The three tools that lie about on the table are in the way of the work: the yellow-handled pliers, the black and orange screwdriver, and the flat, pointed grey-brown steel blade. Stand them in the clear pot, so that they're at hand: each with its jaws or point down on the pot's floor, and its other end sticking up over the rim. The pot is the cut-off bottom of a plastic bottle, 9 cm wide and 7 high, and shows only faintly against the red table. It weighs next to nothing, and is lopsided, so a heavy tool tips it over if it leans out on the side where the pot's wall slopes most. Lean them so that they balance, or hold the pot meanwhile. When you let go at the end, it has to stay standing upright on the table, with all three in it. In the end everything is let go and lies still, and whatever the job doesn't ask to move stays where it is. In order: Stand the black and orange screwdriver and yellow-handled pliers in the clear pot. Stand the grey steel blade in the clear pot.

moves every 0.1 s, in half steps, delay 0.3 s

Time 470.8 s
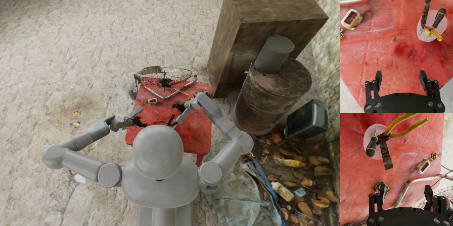C560 R509774416451584523424446535069e593725339 L448785398548575546569500428069e364708315

hold
hold
hold
hold
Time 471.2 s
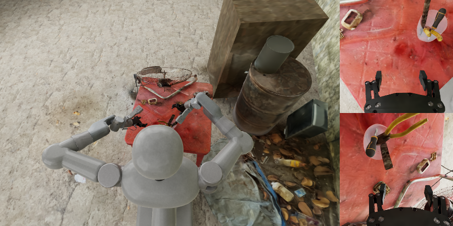C560 R509774415451584523424446535069e593725339 L448785398548575546569500428069e364708315

done
